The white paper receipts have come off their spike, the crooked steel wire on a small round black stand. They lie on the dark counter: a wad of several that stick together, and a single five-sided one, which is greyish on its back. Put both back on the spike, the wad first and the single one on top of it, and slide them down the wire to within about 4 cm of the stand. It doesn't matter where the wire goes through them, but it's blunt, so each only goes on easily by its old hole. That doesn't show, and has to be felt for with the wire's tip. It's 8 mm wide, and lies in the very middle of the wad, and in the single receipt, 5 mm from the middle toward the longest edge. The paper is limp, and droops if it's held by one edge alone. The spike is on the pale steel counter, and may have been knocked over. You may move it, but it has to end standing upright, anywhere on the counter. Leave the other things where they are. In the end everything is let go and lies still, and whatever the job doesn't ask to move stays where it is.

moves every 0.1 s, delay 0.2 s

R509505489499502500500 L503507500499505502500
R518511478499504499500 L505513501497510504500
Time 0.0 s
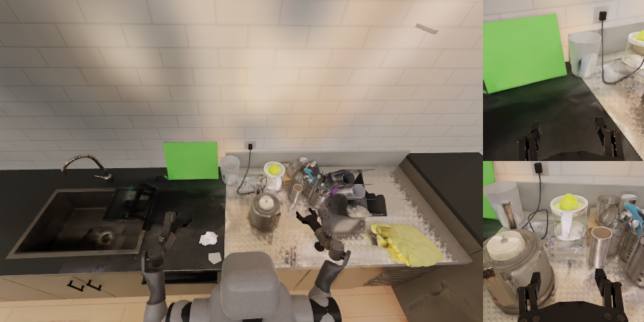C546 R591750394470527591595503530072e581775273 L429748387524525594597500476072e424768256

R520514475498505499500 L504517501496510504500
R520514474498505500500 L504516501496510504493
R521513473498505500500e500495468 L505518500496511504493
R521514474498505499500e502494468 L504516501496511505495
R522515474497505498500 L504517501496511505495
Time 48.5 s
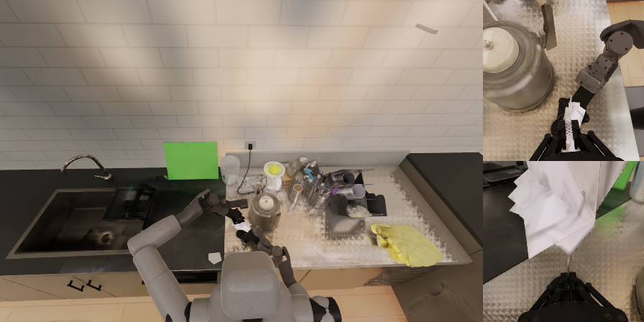C546 R504804389423521560561500579003e581775274 L511759382567574503504500400008e410702324

L502520502
L501512509
L499506513
L499504515
L499505513
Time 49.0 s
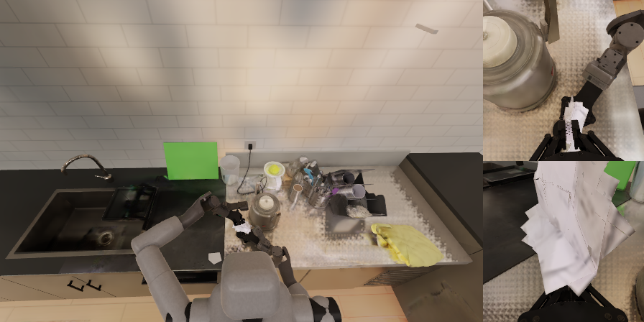C546 R504804389423521560561500579003e581775274 L511767385567574503504500400008e412705326

L500504507
L500505506
L500506506
L500506506
L500504503e502507502
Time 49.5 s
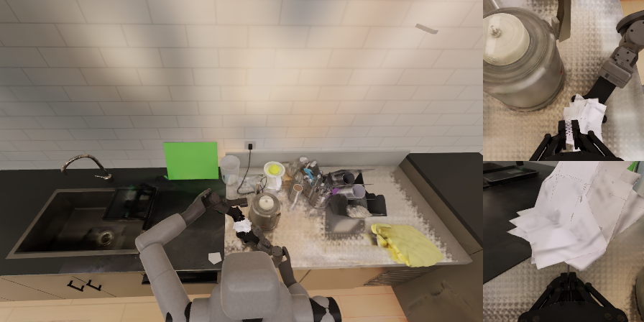C546 R504804389423521560561500579003e581775274 L511768390567574503504500400008e415705328

L500505503e502507501
L502505504
L501506505
L501505503
L500503501
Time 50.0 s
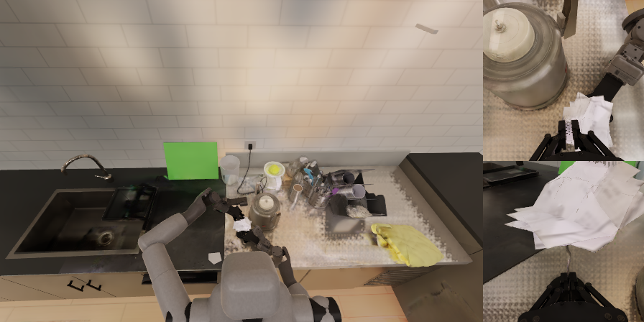C546 R504804389423521560561500579003e581775274 L511770393567574503504500400008e417708329

L501502499
hold
hold
hold
hold
hold
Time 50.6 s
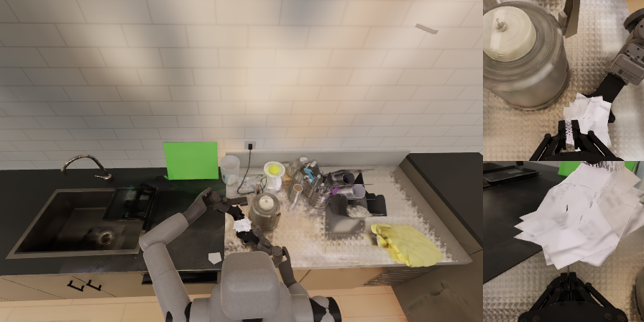C546 R504804389423521560561500579003e581775274 L511771393567574503504500400008e417708330

hold
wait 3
L500504500
L500508500
L499511500
L499511501
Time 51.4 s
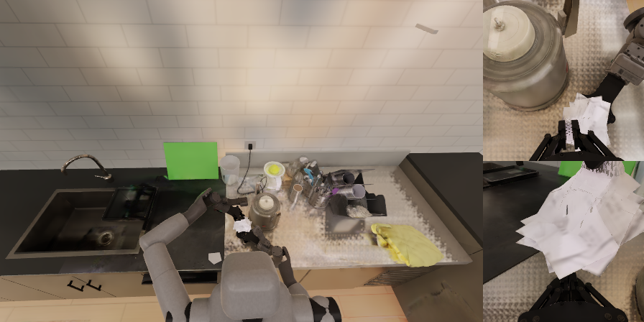C546 R504804389423521560561500579003e581775274 L511772393567574503504500400008e418709330

R500500500500500500514 L499512500
R500500500500500500510 L499514500
R500499500500500501519e507499502 L499515500
R500498500501500501512e507499503 L499514500
R512496492501500500511 L500508500
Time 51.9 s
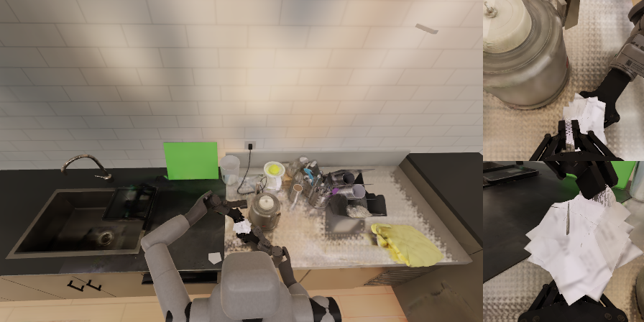C546 R504804389423521560561500579012e581775274 L511778393567574503504500400008e418711330

R523493483500500500505 L500503500
R522495485
R521492485
R524488482
R521491485
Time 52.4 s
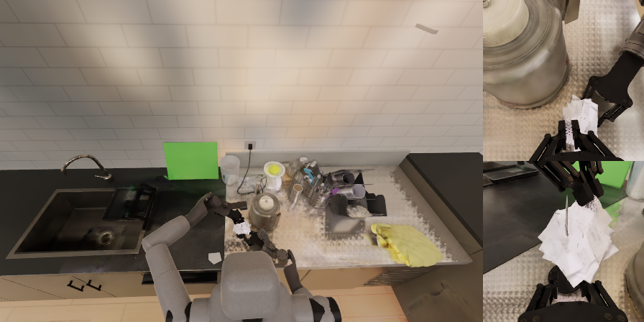C546 R511802383423521560561500579027e588773268 L511782393567574502504500400008e419712330

R519488485499500498500
R521481483498500497500
R523477481498500497500
R522477480498500498500
R522476481498500498500
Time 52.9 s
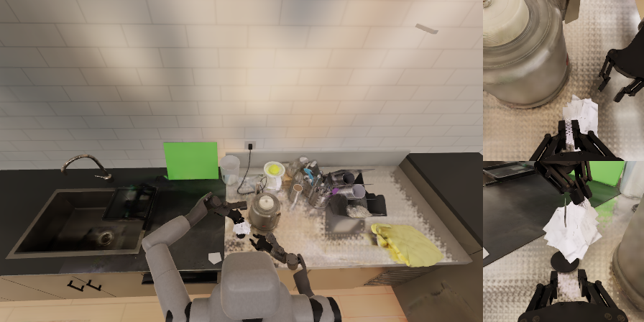C546 R521797376424525560561500579027e595770260 L511782393567574503504500400008e419712330

R520478482498500498500
R513485488
R510489490499500499500
R510488490499500499500
R509488491499499499500
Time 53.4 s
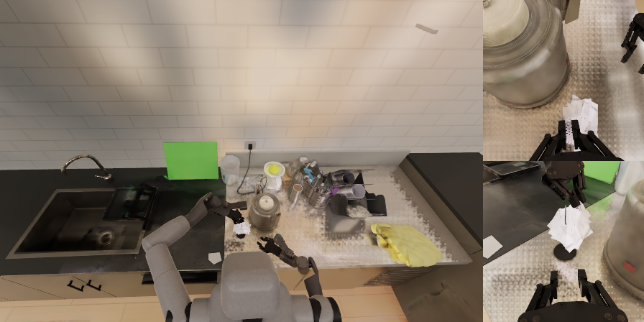C546 R531786366425530559562500579027e604763250 L511782394567574503504500400008e419712330

R507491492
R505491494e502496493
R503493495499500500500e501497494
R503493496
R502493496
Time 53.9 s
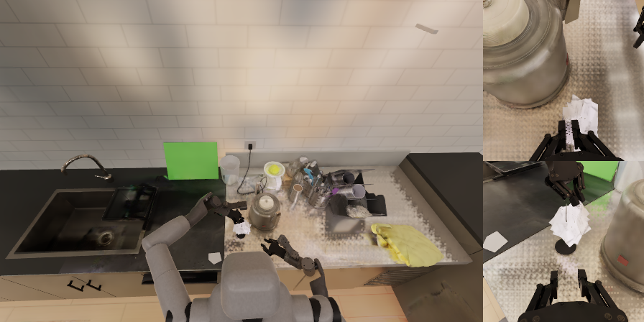C546 R536782362426533558561500579027e606760246 L511782394567574503504500400008e419712330

R502495496500500500500
R502495496
R501495496
R500496498
R498497499
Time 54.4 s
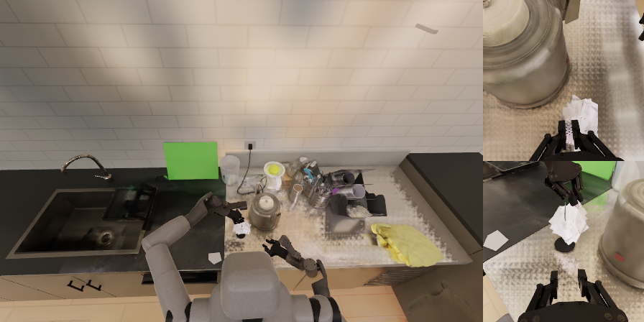C546 R538781361426534558562500578027e607758244 L511782394567574503504500400008e419712330

R498497499
R498497499
R498498499
R498499500
hold
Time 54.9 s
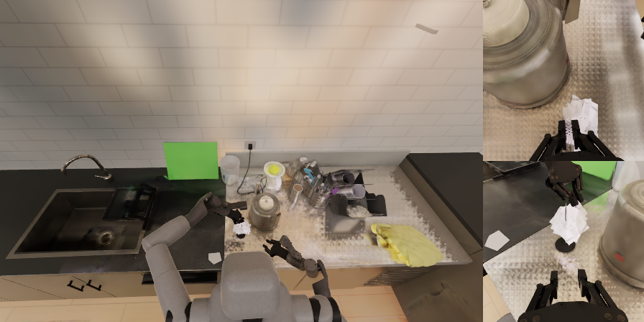C546 R538780360426534558562500579027e607758244 L511782394567574503504500400008e419712330

hold
hold
hold
L499510501
L499519502
L499526500
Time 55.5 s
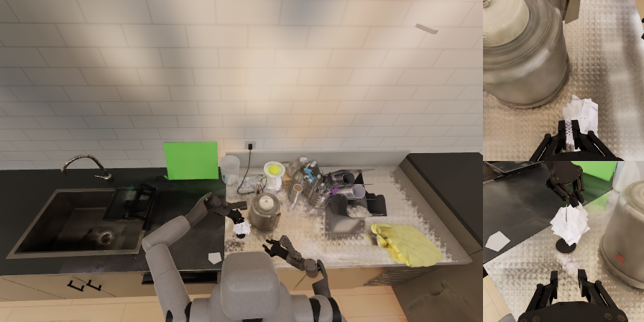C546 R538780360426534558562500579027e607758244 L511782394567574503504500400008e419713330

L499527500
L499528499
L500527498
L500517498
L500514499
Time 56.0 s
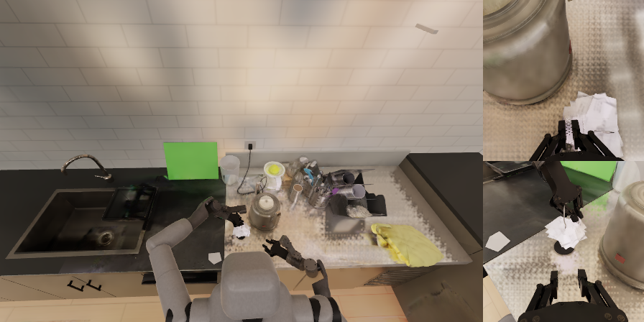C546 R538780360426534558562500579027e607758244 L510794395567574503504500400008e421718331

L500515500
L500516499e503512499
L500512499e502511499
L501508499
L501507500
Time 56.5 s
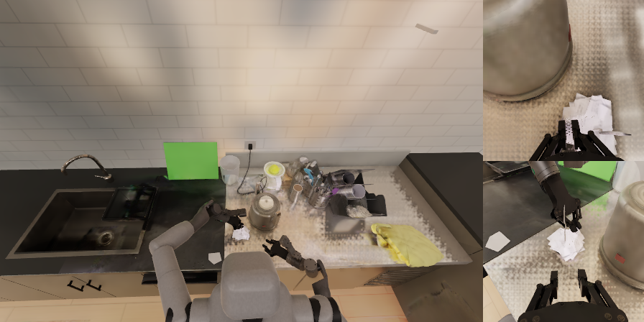C546 R538780360426534558562500579027e607758244 L510802394566575503504500400008e423722331

L501507500
L500507499
L500504500500500500514
L500502502
L500500502500500500508
